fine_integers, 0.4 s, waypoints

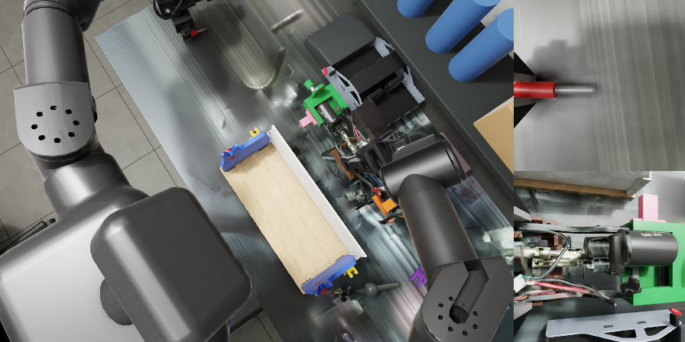R 491 16 137, 0 33 -94, 100 2 0, 76. L 312 609 19, -3 1 -100, -12 -99 -1, 16. Camera 157 -29 1026, 10 16 -98, 84 -55 0
49123,1606,13694,-20145,-20584,-3481,7634,31238,60928,1909,-31283,1855,403,1590

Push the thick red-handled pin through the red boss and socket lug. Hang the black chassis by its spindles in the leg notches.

49131,1500,15021,-20163,-20571,-3464,3536,31368,59910,4979,-31155,2674,816,0
